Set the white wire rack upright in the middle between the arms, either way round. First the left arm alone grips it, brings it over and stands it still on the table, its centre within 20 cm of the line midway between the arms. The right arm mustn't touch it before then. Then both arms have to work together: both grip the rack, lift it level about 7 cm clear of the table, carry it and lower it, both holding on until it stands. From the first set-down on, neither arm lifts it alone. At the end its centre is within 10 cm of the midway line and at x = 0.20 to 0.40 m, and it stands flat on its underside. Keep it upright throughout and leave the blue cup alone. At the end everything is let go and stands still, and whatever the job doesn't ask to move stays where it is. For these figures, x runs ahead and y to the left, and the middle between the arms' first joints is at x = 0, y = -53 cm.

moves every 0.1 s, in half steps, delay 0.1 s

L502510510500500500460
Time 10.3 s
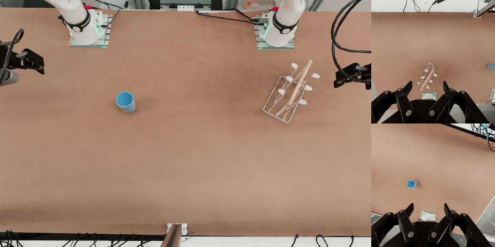C571 R384650340499599514403502478088e370593447 L618645325497599512400496506089e628597432

L505522520500502500460
L509546544498508500460
L514566566496514500465
L521590600492524500480
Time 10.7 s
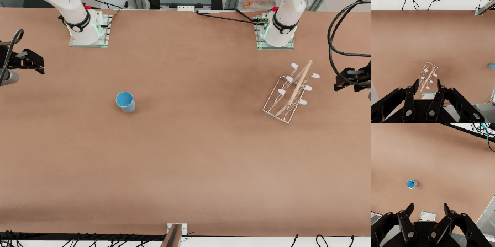C571 R384650340499599514403502478088e370593447 L618649326497599513400496508051e628596434

L529604627488532500491
L534616647486538500500
L536624657486540500500
L536628659484542500500
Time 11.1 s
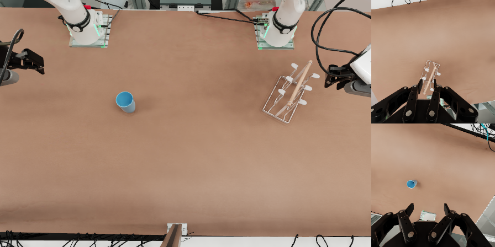C571 R384650340499599514403502478088e370593447 L620665338498599510403496523036e627592449

L534630653484542500500
L532634641484542500500
L527634629484542500500
L521624602484532500500
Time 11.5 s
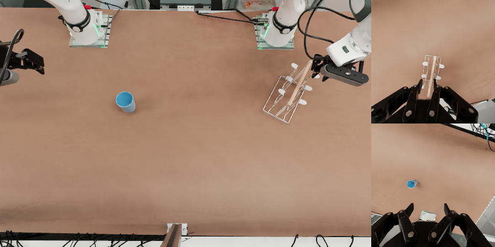C571 R384650340499599514403502478088e370593447 L624685357499600506409497542036e627591469

L516614576488524498500
L509584548490516498500
L505558526492510498500
L504526510494508498500
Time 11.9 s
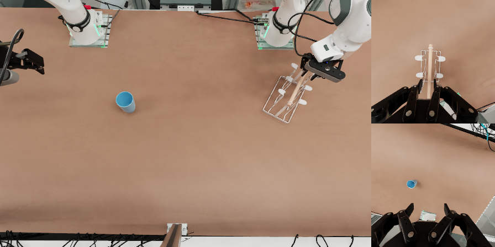C571 R384650340499599514403502478088e370593447 L626704368499600503414498551036e627592478

L506504504494506498500
L506494500494506498500
L506492500496506498500
L506492500496506498500
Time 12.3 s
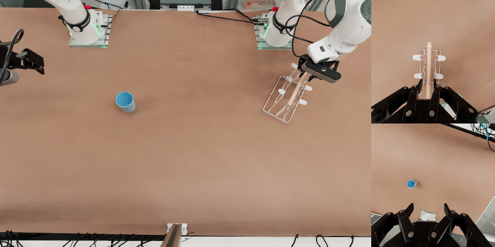C571 R384650340499599514403502478088e370593447 L626706369499600502414498552036e627592478

L506492500496504498500
L506492502
L504494502
L502494504
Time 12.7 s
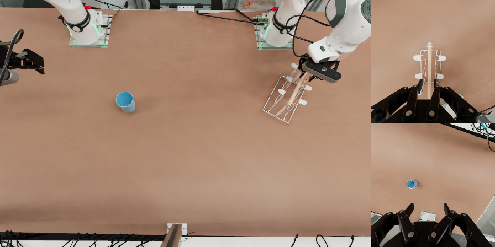C571 R384650340499599514403502478088e370593447 L627706369500600501415499553036e627592478

L502496504
L500498504
hold
hold
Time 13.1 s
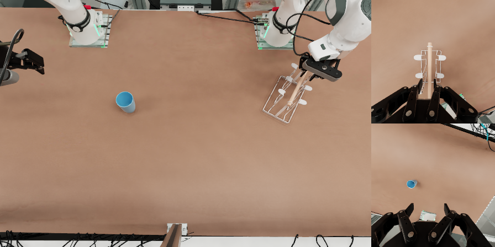C571 R384650340499599514403502478088e370593447 L627705369500600500416500553036e628592480

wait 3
L500512498
L498524498
L498546498
L498564498
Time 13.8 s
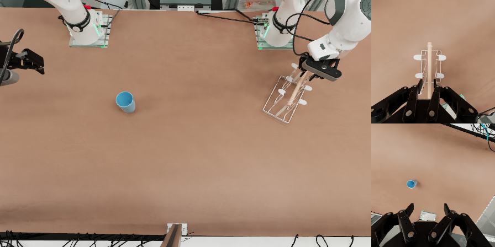C571 R384650340499599514403502478088e370593447 L627706369500600499416500554036e628592480

L498570498
L498572496
L498560492
L498550490
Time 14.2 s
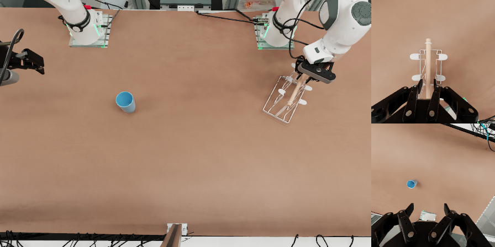C571 R384650340499599514403502478088e370593447 L627714370500600498416501554036e628592478

L498534490
L498524490
L498516490
L498512490
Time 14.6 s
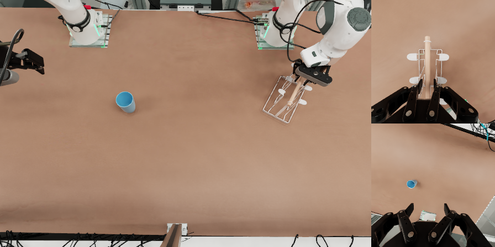C571 R384650340499599514403502478088e370593447 L627718370500600498416501554036e628591474

L500512492
L500512492
L500512492
L500508490
L500504490
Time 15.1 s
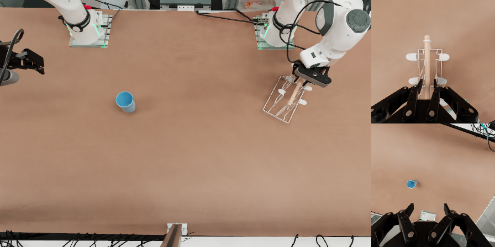C571 R384650340499599514403502478088e370593447 L627719370500600499416500554036e628591473

L500498490
L500496494
L500496498
L500496502
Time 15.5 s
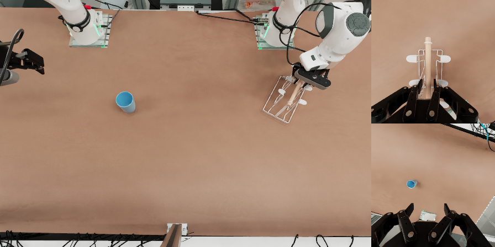C571 R384650340499599514403502478088e370593447 L626720369500600500416500554036e628591470

L500498504
L500498506
L500498506
L502498506
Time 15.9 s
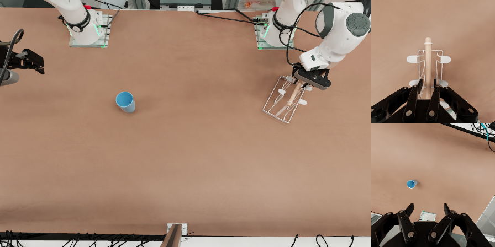C571 R384650340499599514403502478088e370593447 L626720368500600500416500554036e628591470

L502498506
L502498506
L502498506
L502498504
L502498504
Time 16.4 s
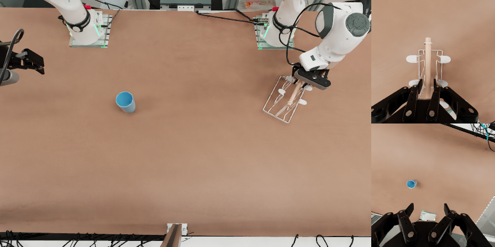C571 R384650340499599514403502478088e370593447 L626720369500600500415500553036e628591470

L502496502
L502496502
R500500500500500500460 L500498500500500500464
R500500500500500500460 L498498498500500500464
R500500500500500500460 L496498498498500500466
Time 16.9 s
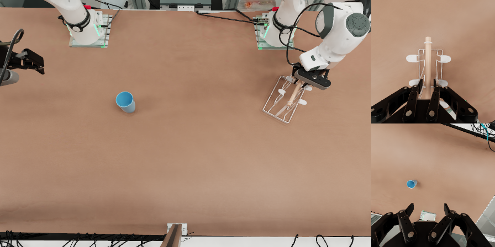C571 R384650340499599514403502478081e370593447 L626720369500600500415500553027e628591470

R500500500500500500463 L498498498498500500481
R500500500500500500479 L498498498498500500485
R500500500500500500488 L498498498498500500485
L498484498498500500485
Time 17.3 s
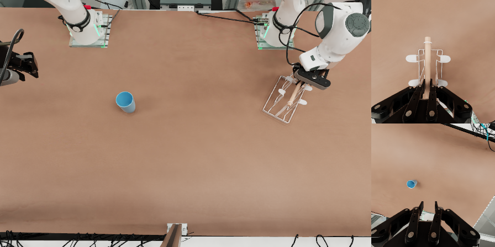C571 R384650340499599514403502478036e370593447 L626720369500600500415500553016e628591470

L498468498
R508504506 L482438500498496500490
R518508512 L466408503498492500490
R541516523498496500500 L428404506498470500490
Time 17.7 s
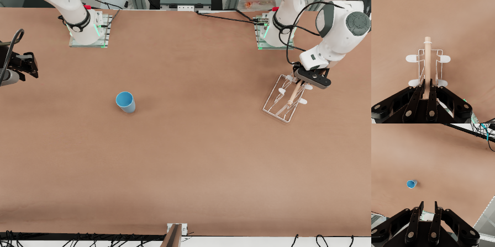C571 R384650340499599514403502477036e370593447 L626717370501600501415500552016e627591472

R561522534498494498500 L394414511496450502490
R585530554494486496500 L372440517496436504490
R602534569492480492500 L362464520496430506490
R614538585488472488500 L365480522498428508490
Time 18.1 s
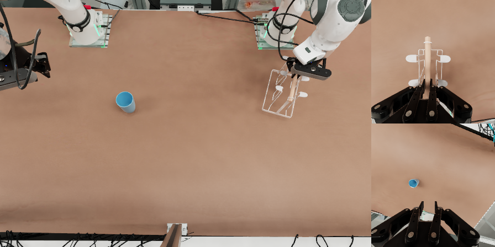C571 R392654343498599514404502471036e370593449 L614707371504600500405504530016e625593480

R620540593486464486500 L366488517498426510490
R623544599484458484500 L368488517498424510490
R621546599484454482500 L366486515498424510490
R619546597485454480500 L364484516500424510490
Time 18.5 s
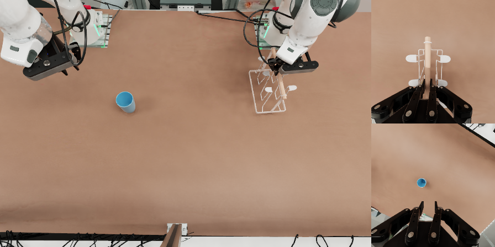C571 R411661353500600508411504455036e370591459 L596707375504600499401504491016e622593483

R614546595485454480500 L362484516500426510490
R614546591486454482500 L362486514500426510490
R614546589486452482500 L360490514502424512490
R616546589486452482500 L358492512504424512490
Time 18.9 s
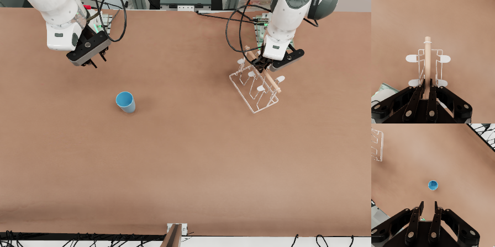C571 R430668365506600502424506435036e368590468 L580705379505600497412503453016e618594484

R616544589486452482500 L358494510504424514490
R616544587488452482500 L358496506504424514490
R614542587488452482500 L356496506506424514490
R614544583488452482500 L352500504506424514490
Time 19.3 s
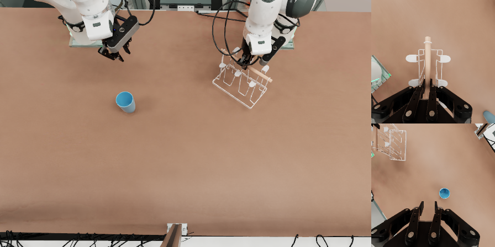C571 R449676377513599497443505418036e367590472 L563705383506600496437501422016e615594482

R614544581486452482500 L348504504504424516490
R616550575488454484500 L350522504504438516490
R618556571488456484500 L356536502504450516490
R615568555492464486500 L386548495506470514490
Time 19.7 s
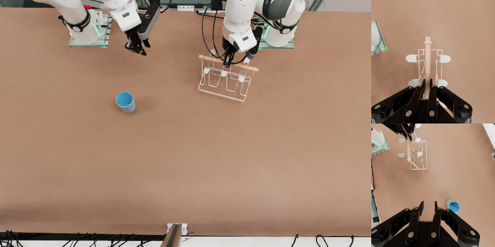C571 R466683388521598494464501407036e369590473 L545707386506600497469499405016e611594475

R613578543496472490500 L412554488508484514490
R595578524500482492500 L438548484508494514490
R582574510502490494500 L453540481508498514490
R562556500502494496500 L462528483506498514490
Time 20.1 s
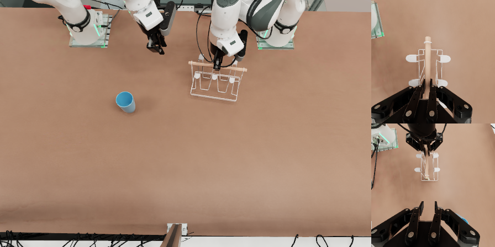C571 R481695395526596493477499403036e374591468 L537716387505600497478499402016e611593463

R548536495 L464520487504500512490
R536514495 L466512489502500510490
R526498495 L466510493502500510490
R518490496 L462512495502500512490
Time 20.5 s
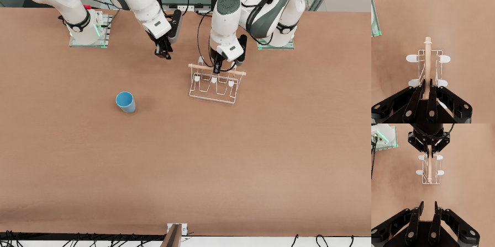C571 R486702395526596494478500402036e379592462 L537719386505600498478500402016e612593457

R516488498 L462514495504498512490
R514490498 L462514497504498512490
R512492500 L460514497504498512490
R506498500 L460512497504500514490
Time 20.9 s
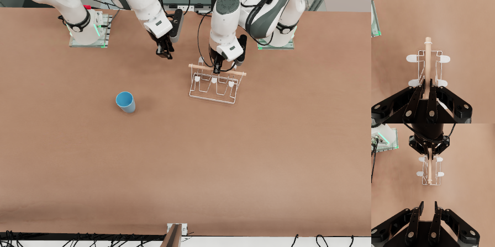C571 R487701395527596494479500402036e380592462 L537719386506600498479499402016e612593457

L460512499504500514490
L460512499504500514490
L472508501506500510490
L482506502506500506490
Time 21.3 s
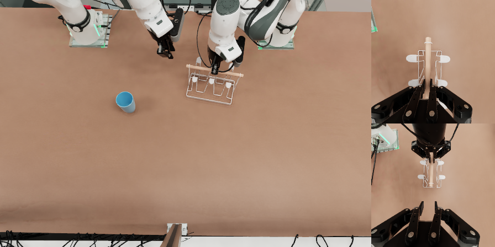C571 R488701395528596494479500402036e380592462 L534720385502600497479498402016e612593455

L484506504504500504490
L484506504504500504490
L486506504504500504490
L486506504504500504490
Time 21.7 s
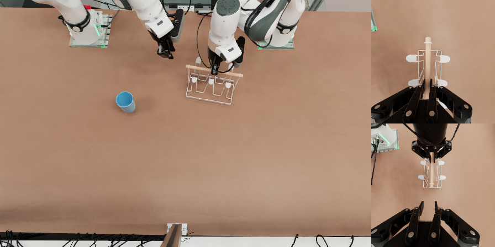C571 R488701395527596494479500402036e380592461 L534720385502600498479498402016e612593454

L488506504
L488506506
R500500500 L500500500500500500490
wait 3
L500500500500500500521
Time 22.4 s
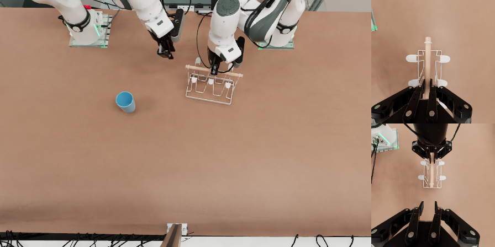C571 R488701395527596494480500402036e380592461 L534720385501600498479498402016e612593453

L500500500500500500521
R512502498 L500486500500500500521
R524504493 L502472500500500500511
R550508487 L512442500
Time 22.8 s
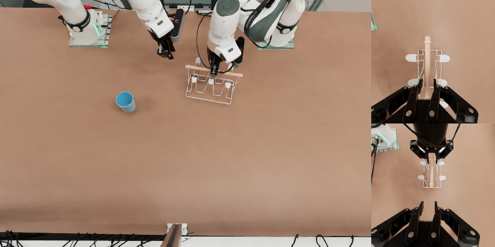C571 R488701395527596494479499402036e381592461 L533719385501600498479498402036e612593454

R574512482 L522414499
R603520477 L564410494
R625526471 L598412487498504496500
R625530471 L620440487
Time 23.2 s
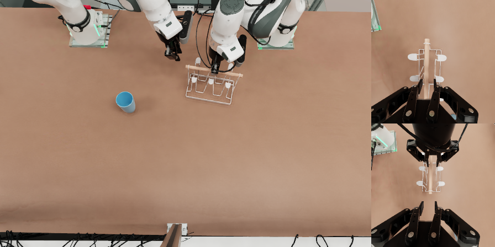C571 R497701392527596492479498402036e386594455 L534712383499600501480501402036e612593458

R617534471 L628466491496502498500
R586536480 L602494503
R556532487 L572512514
R530520493 L541508519
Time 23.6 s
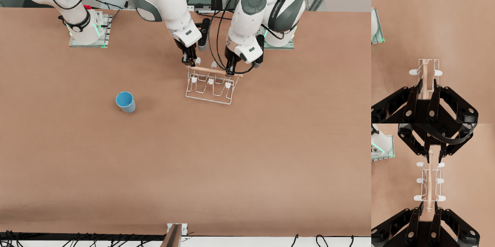C571 R512706389527596494479499402036e396600445 L548709379500600501481501402036e612592467

R514506498 L522500517
R506496502 L516492514496504502500
R504494502 L514488512496504502500
R502494504 L514488510496504502500
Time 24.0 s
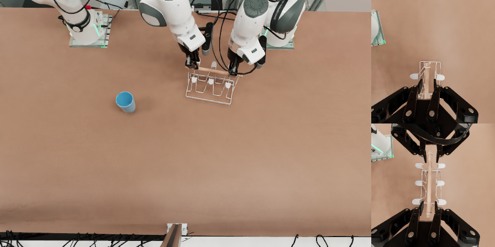C571 R514709388527596495479500402036e399602443 L551711380501600502481502402036e612592468

R502494504 L514488510496504502500
R502496504 L514486508494504502500
R500496502 L514484504494502500500
L510484500492502500500
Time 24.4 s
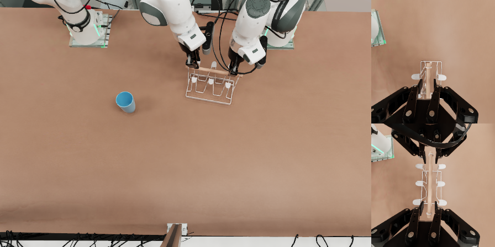C571 R515708388527596495479500402036e399602443 L551711381500600503479503402036e612593469

R498498498 L506486498494500498500
R498498498 L502492498
hold
L496504500
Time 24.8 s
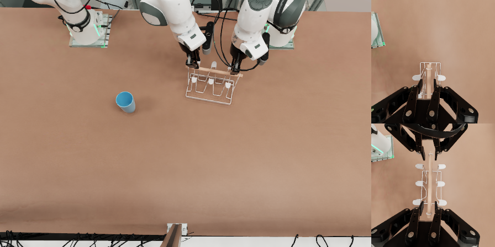C571 R515708388527596494479500402036e399602443 L553709381500600499479499402036e612593474

L496506500
L496506500
L496504500
L494504500
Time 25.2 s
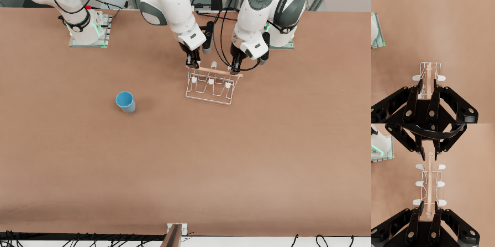C571 R515708388527596494479500402036e399602443 L553709381501600499479499402036e612593474

L494504500
L494504500
L494504500
L496504500
L496502498
L496500498
L496498496
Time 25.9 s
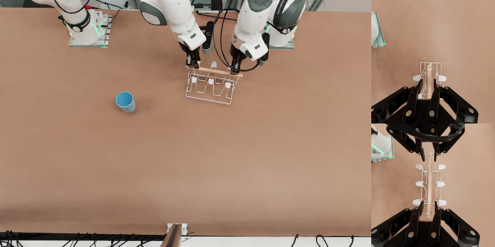C571 R515708388527596494479500402036e399602443 L553710382500600500479500402036e612593473

L496496494
L496494494
L498496496
hold
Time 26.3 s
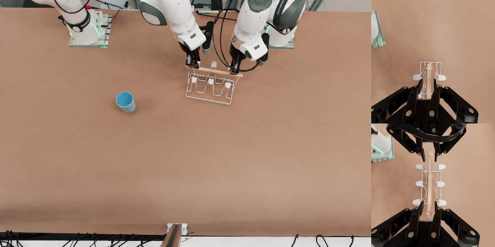C571 R515708388527596494479500402036e399602443 L552710381500600500479500402036e612593473

hold
hold
hold
R498512502 L504512500
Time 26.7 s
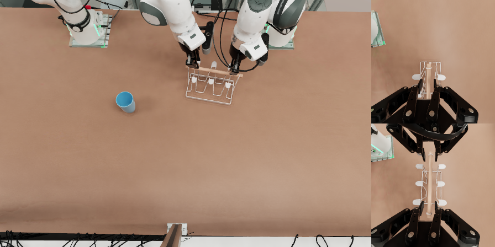C571 R515708388527596494479500402036e399602443 L552710381500600500479500402036e612593473

R498526502 L508524500
R498544504500502500500 L508542500
R500558502 L508556498
R504556502 L510556498
R510552500 L510552500
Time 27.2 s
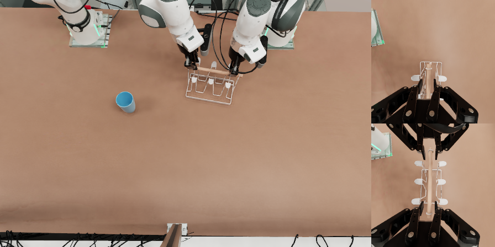C571 R513713389527596493479499402036e399602443 L552714381500600501480501402036e612593470

R512536498 L510536498
R512522496 L512522498494502498500
R512512496 L512512496494502498500
R512508496 L514508498494502498500
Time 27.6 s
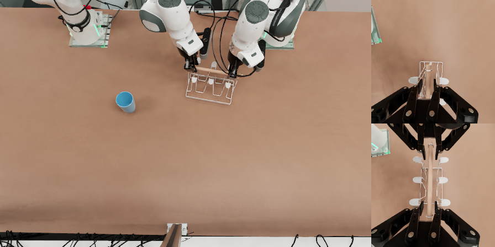C571 R513717389527596493478499402036e401603441 L551718381499600502480502402036e612592466

R512506496 L514508498494502498500
R510506496 L514508498494502498500
R510504496 L514506500494502496500
R508502496 L512504500496502496500
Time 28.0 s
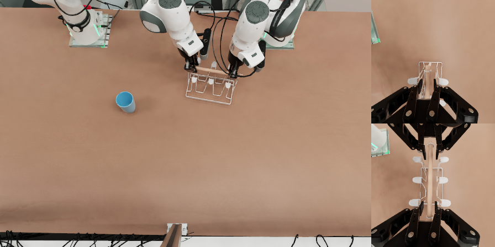C571 R514718389527596494478500402036e401603441 L552719381499600501480501402036e612592465

R506500496 L508498502
L502496502
L502494502
L502494502
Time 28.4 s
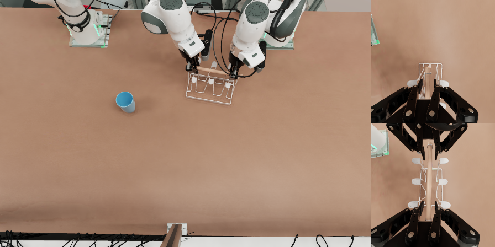C571 R515719388527596494478500402036e402604440 L553720381500600501479501402036e612592466

L502494502
R496500502 L502494500
R496500502 L504496500
R496500502 L504498502
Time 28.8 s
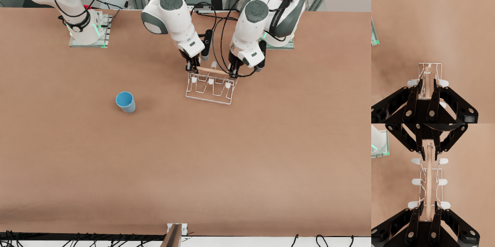C571 R515719388527596494478500402036e402604440 L553719381500600500479500402036e612592466

R496500502
R496500502
R496500502
R496500502
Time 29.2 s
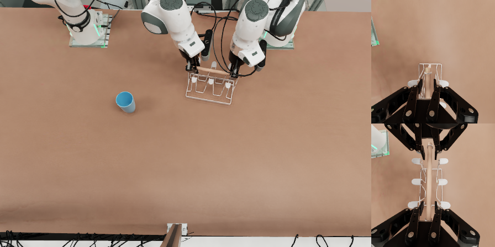C571 R515719388527596494478500402036e402604440 L553719381500600499479499402036e612593467

R498498502
R498500502500500500464 L498498498500500502464
R500500502500500500464 L496494494500500502464
R500500500500500500464 L496494494500500502466
R500500500500500500479 L496494494500500502482
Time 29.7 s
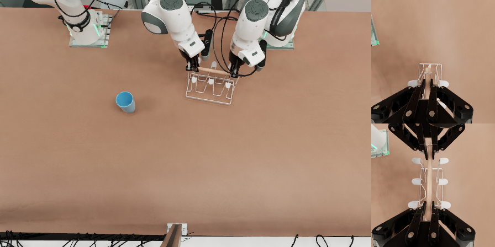C571 R515719388527596494478500402018e402604440 L553719381500600499479499402017e612593467

R500498500500500500485 L496494494500500502485
R500498500500500500485 L496494494500500502485
R500488500500500500485 L496482494500500502485
R500476500 L496472494
R498450500 L496446496
R498426502 L496422496
